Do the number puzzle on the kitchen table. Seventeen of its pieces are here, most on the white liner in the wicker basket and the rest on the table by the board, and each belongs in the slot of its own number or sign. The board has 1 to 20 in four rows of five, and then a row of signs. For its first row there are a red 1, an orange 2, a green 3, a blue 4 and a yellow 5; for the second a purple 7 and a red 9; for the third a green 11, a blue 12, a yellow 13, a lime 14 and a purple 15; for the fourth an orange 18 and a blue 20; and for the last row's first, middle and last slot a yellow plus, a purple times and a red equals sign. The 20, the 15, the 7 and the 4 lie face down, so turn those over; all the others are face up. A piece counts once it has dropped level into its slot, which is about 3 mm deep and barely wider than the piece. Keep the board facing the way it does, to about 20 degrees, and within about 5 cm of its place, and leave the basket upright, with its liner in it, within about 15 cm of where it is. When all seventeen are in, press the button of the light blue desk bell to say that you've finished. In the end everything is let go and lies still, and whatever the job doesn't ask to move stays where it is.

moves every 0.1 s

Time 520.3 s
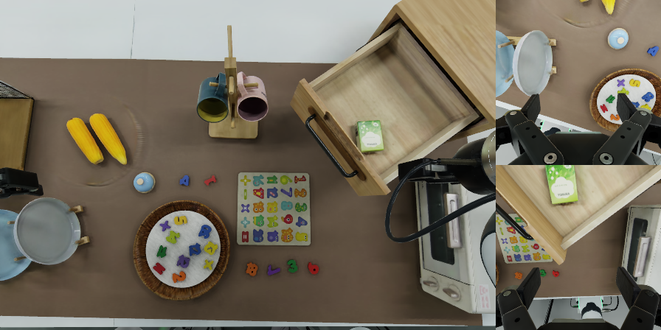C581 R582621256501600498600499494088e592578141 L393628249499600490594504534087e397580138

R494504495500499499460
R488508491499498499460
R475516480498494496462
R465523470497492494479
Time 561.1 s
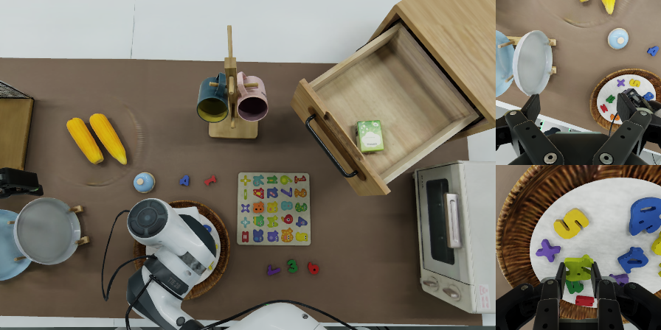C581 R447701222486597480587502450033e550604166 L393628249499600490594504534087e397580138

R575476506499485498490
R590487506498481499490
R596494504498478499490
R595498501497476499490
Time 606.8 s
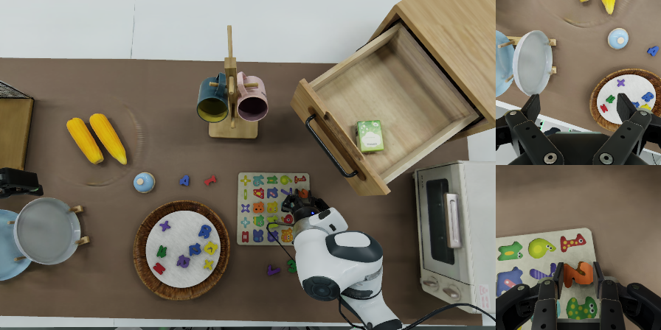C581 R544708255508582557599500486037e586580149 L393628249499600490594504534087e397580138

R498506503
R498505502
R499503502
hold
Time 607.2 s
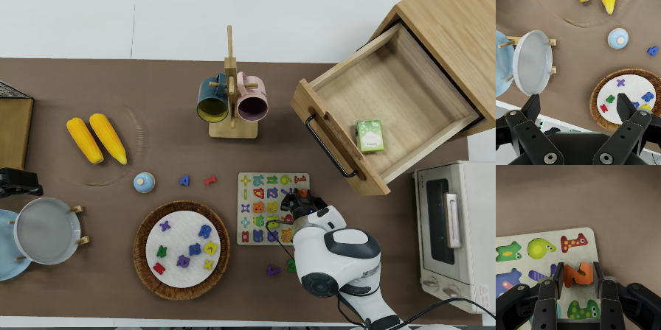C581 R543710255508582557599500486037e585581151 L393628249499600490594504534087e397580138

hold
hold
hold
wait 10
R500499499501500500514
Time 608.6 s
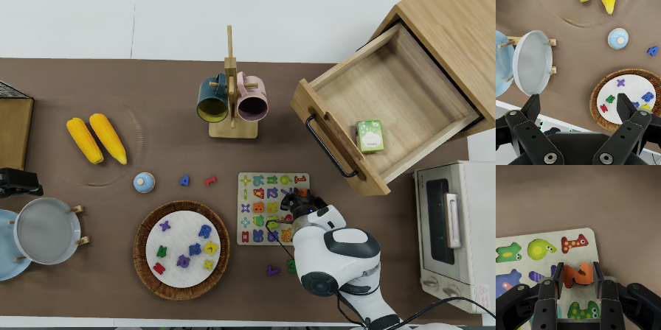C581 R543710256508582557599500486037e585581151 L393628249499600490594504534087e397580138

R500499499501500500509
R500499499500500500509
hold
hold
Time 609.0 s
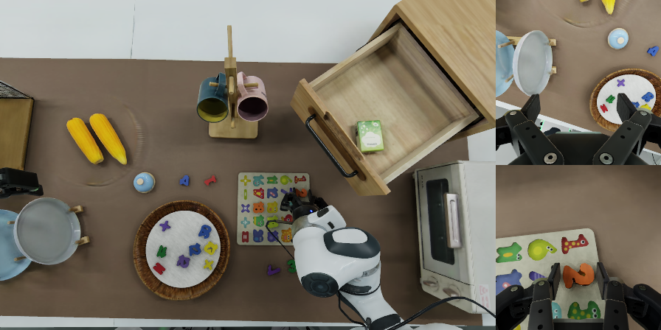C581 R543709256508582557599500486046e585581151 L393628249499600490594504534087e397580138

hold
hold
hold
hold
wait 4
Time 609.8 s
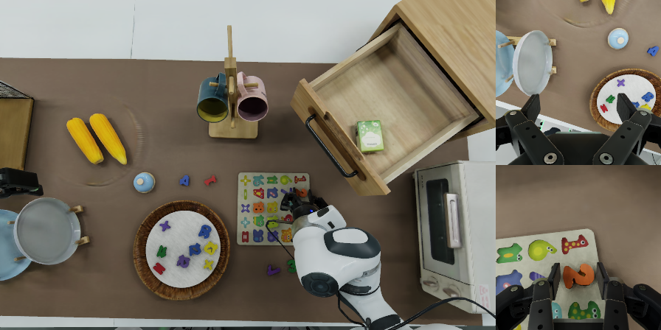C581 R543709256508582557599501486046e585581151 L393628249499600490594504534087e397580138

hold
R500497499
R500493499
R500490499499500500500
